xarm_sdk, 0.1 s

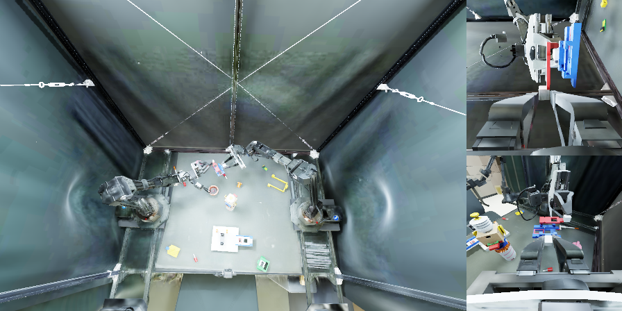R 235 37 219, -49 83 -26, 86 51 0, 15. L 242 117 241, 49 -87 -2, 0 2 -100, 13. Camera -196 16 1252, 43 -2 -90, 1 -100 3
right.set_servo_cartesian([235.4, 37.0, 219.4, 179.6, -75.0, 121.1])
right.set_gripper_position(204)
left.set_servo_cartesian([242.2, 117.2, 241.3, -90.9, 0.8, -150.7])
left.set_gripper_position(177)

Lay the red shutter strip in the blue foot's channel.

right.set_servo_cartesian([235.4, 37.0, 219.3, 179.3, -75.0, 121.4])
right.set_gripper_position(0)
left.set_servo_cartesian([246.4, 109.6, 243.3, -90.0, 1.1, -151.1])
left.set_gripper_position(0)
